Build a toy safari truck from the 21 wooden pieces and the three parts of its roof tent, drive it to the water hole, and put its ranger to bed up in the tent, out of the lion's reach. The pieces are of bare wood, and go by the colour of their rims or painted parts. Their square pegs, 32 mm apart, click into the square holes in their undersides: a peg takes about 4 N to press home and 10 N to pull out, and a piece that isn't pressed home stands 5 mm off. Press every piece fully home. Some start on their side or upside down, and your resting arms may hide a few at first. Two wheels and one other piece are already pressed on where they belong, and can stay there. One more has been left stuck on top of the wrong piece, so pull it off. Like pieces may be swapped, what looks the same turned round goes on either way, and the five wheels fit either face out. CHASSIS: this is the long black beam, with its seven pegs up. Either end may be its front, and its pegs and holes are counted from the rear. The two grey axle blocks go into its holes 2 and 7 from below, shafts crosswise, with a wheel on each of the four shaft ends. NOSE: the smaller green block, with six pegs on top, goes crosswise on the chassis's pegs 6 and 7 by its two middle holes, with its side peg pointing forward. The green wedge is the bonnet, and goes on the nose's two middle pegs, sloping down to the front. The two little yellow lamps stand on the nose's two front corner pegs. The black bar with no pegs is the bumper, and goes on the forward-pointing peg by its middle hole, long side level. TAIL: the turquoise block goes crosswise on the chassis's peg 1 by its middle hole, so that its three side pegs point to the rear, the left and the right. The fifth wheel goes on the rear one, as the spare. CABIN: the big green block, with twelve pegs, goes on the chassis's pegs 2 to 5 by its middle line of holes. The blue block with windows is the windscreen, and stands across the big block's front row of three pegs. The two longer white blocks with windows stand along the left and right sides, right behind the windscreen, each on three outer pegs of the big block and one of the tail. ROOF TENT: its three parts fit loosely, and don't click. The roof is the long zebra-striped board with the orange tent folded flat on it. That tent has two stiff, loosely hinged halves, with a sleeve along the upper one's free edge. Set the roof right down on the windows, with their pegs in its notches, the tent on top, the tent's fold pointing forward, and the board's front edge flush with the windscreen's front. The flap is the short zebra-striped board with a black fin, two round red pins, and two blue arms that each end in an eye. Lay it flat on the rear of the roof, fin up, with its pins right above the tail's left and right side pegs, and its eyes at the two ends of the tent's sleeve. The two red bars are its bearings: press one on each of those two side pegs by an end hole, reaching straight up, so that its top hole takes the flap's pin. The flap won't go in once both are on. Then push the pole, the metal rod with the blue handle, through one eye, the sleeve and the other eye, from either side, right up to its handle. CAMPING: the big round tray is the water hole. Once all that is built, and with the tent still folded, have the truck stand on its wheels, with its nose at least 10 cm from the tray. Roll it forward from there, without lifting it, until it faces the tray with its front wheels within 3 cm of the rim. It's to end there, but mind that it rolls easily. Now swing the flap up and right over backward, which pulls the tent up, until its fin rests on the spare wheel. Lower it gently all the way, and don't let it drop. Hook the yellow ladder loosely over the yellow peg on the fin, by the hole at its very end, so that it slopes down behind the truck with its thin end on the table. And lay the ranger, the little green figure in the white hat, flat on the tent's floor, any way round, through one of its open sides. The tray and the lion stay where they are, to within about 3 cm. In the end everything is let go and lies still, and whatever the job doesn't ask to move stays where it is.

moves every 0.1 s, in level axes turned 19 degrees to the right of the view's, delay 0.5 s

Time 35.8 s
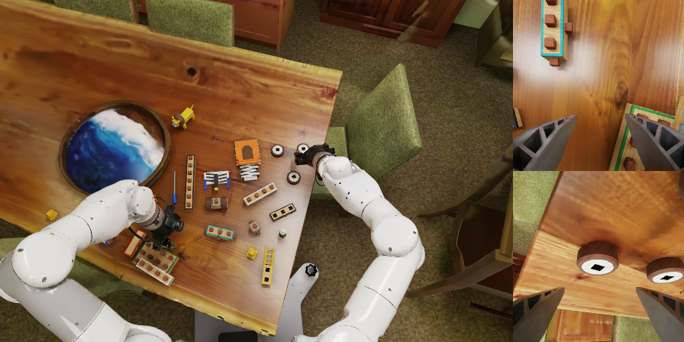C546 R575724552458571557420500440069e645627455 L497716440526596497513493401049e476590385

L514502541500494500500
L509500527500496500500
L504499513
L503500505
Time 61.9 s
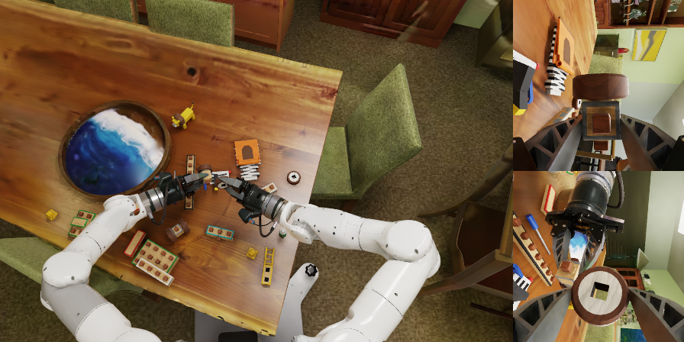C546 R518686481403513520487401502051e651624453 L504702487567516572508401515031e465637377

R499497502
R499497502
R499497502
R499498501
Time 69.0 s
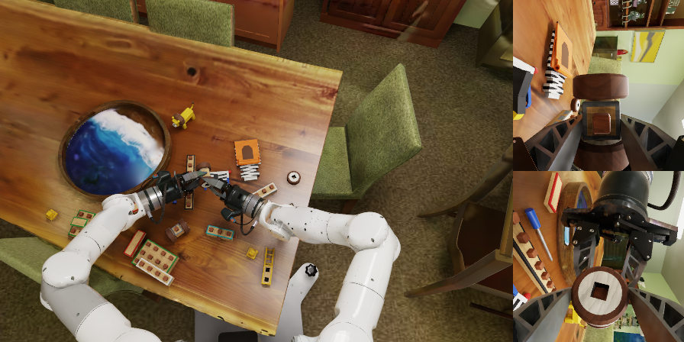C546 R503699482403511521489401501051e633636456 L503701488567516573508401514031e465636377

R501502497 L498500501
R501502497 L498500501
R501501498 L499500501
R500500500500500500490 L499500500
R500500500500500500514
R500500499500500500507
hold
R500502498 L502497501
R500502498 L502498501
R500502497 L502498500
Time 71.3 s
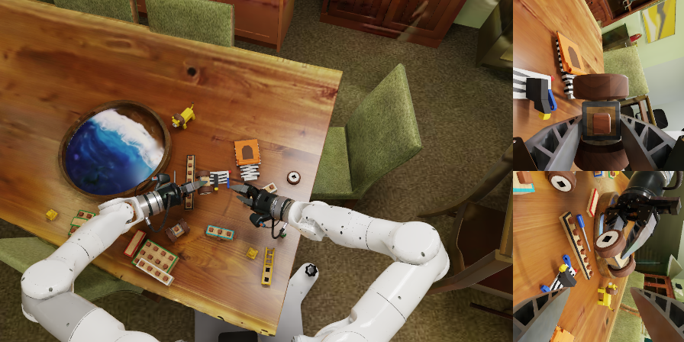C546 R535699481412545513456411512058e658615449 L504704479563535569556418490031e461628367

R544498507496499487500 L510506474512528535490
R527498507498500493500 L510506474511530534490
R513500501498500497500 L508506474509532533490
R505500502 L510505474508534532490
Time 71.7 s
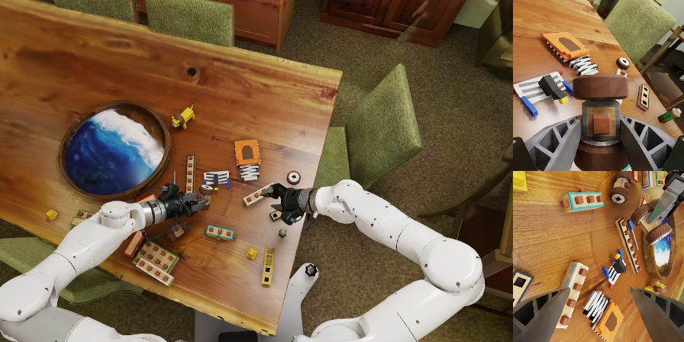C546 R563697482431572500429432519058e668603440 L508707467556557560583468454031e459620357

L509506476507536530490
L510507475505538528490
L508507476503539527490
L509507476502540526490
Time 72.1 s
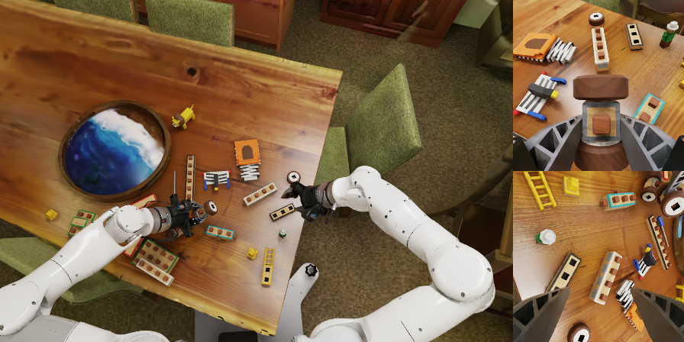C546 R576696484441581496421443521058e669598437 L511709457545575548557517420031e459615354

L507507477501542523490
L507508476498543521490
L505508478497543520490
L506508478496544518490
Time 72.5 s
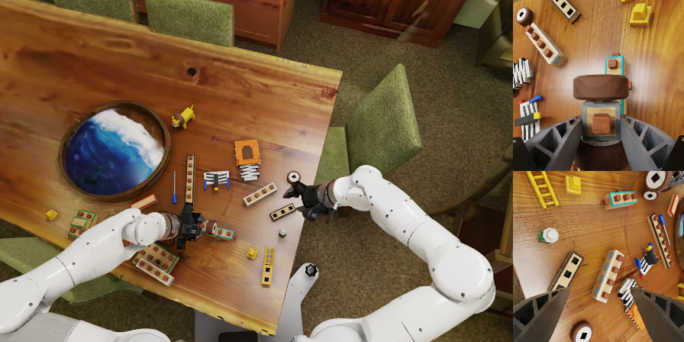C546 R576696484441581496420443521058e669598437 L514712445530590531485537408031e461609359

L504509479494545516490
L504509480492545515490
L503510484490545512490
L504510485489545510490
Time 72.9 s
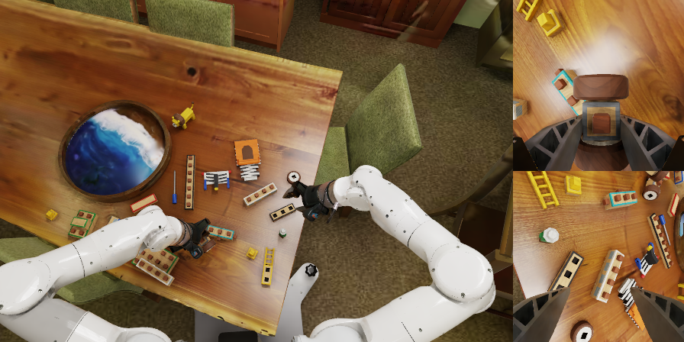C546 R576696484441581496420443521058e669598437 L517714437518597516430524433031e464602369

L503511489488543507490e521506535
L504513490486542505490e521513534
L502513496489531503490
L502512499491522501490
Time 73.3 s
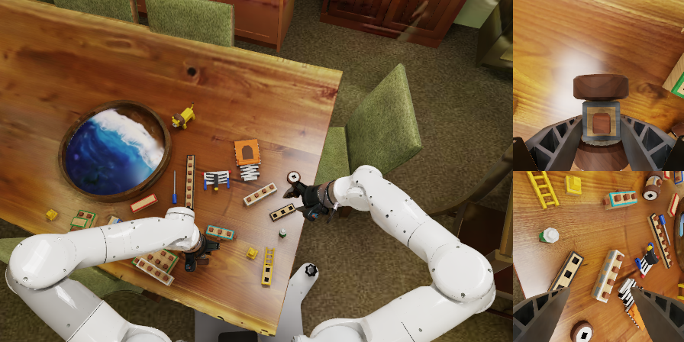C546 R576696484441581496420443521058e669598437 L519718427502600497400501492031e472596385

L501512501496511500490
L501512502e514495512
L500507500e514489509
L495502500
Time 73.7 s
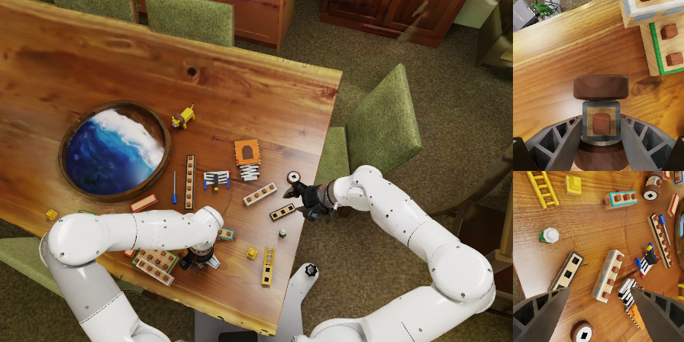C546 R576696484441581496420443521058e669598437 L520723422487597481413498549031e480598397

L498501500
hold
hold
hold
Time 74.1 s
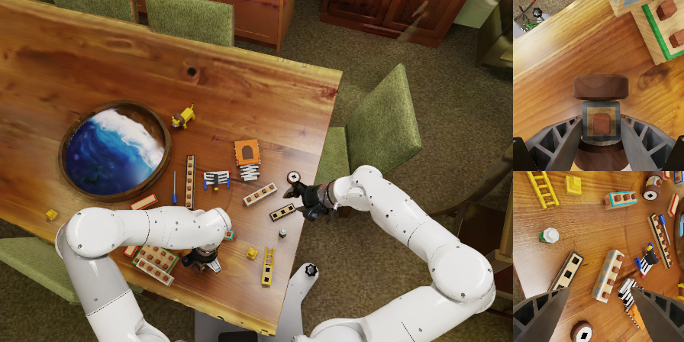C546 R576696484441581496420443521058e669598437 L520727423485597479418500557031e483601402

L502502496
L505503491499500501490
L504506491e517491510
L502509496e519491511
L497506498
L498502498
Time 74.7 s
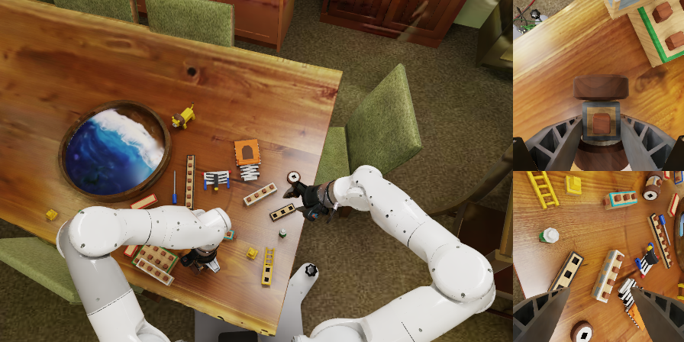C546 R576696484441581496420443521058e669598437 L520727423485597480418499557031e486599403

hold
hold
L500502500
L500503500
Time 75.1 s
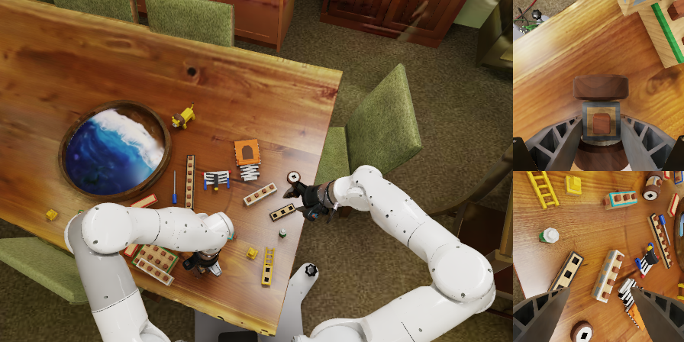C546 R576696484441581496420443521058e669598437 L521730420484596478418500557031e490597406

L500504499e512493506
L500504499e516491507
L497503500
L498504500
L500500500
hold
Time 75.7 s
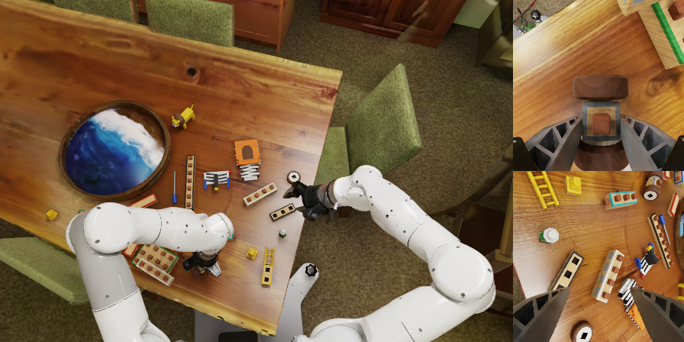C546 R576696484441581496420443521058e669598437 L522731420485597478418500557031e492597407

L500499500
hold
hold
hold
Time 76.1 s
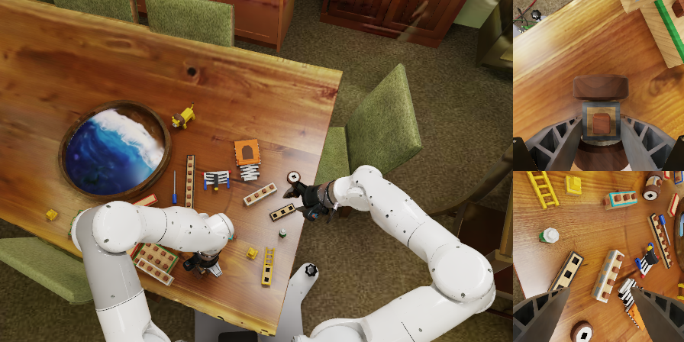C546 R576696484441581496420443521058e669598437 L522731420484596479418500558031e494595408

hold
L500500499500500500514
L500500499500500500514
L500500500500500500511
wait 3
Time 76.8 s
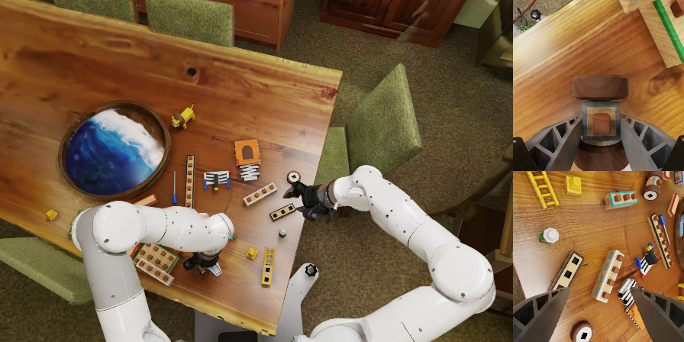C546 R576696484441581496420443521058e669598437 L522731420484596479418500558034e494595408

hold
L501492501
L501483502
L501476505502497500500
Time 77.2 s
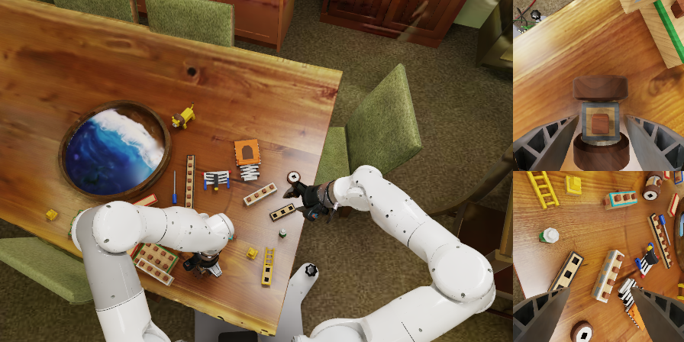C546 R576696484441581496420443521058e669598437 L522731420484596478418500558044e494594407

L501474507504494500500e512469489
L490480522509487501505e511471488
L477487534512481502505
L465494548515476502500
L460499558517474501500
L458503560516475499500
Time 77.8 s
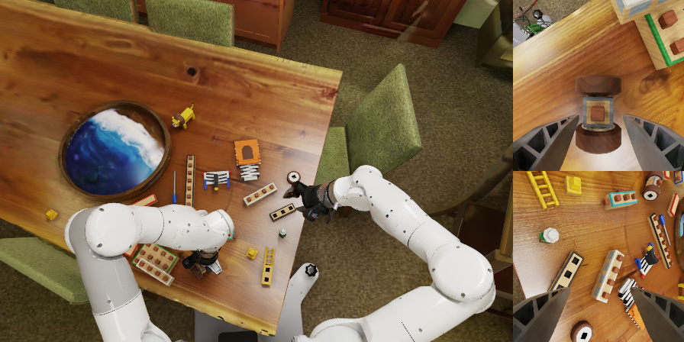C546 R576696484441581496420443521058e669598437 L522721424486597482414497551045e495587403

L458505559514476498500
L457507560513477497500
L457507561513478496500
L459507557513479496500
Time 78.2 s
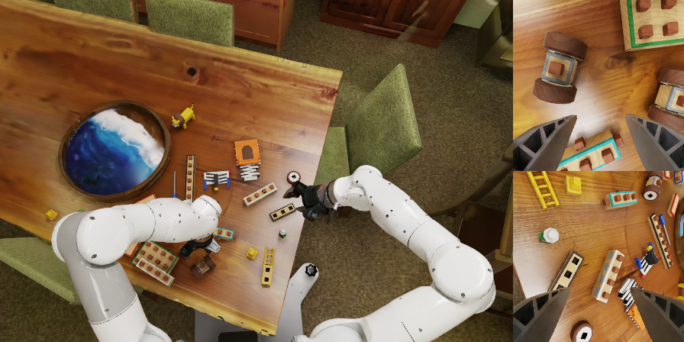C546 R576696484441581496420443521058e669598437 L511719442487599498403488522048e494584400

L462505555512481496500
L473503540508487496500
L481500528505492497500
L492500513502496499500
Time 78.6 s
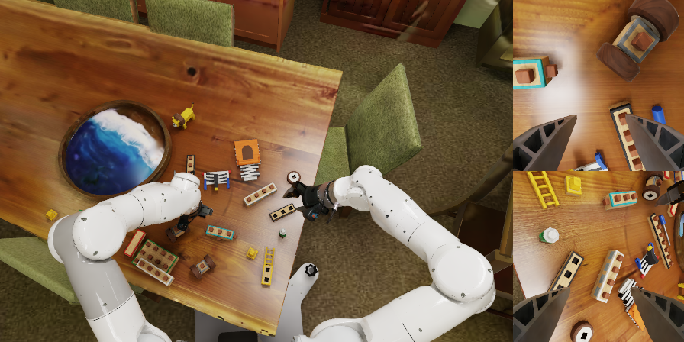C546 R576696484441581496420443521058e669598437 L494722467490599514401492486048e489591401

L498500504
L502500501
hold
hold
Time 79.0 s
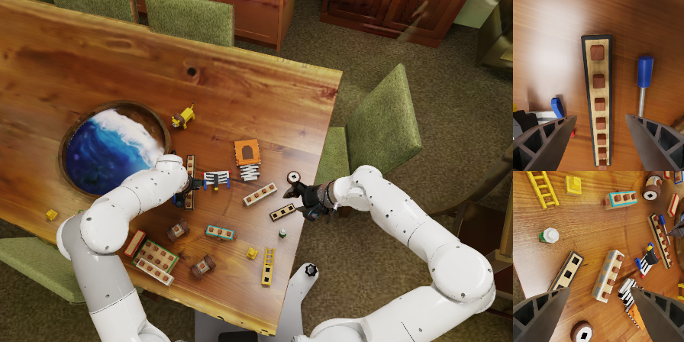C546 R576696484441581496420443521058e669598437 L481723484491597524406500466048e487599404

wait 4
L502508502500501499500
L503516504
L501523504
L499525507
L498521505
L498514504
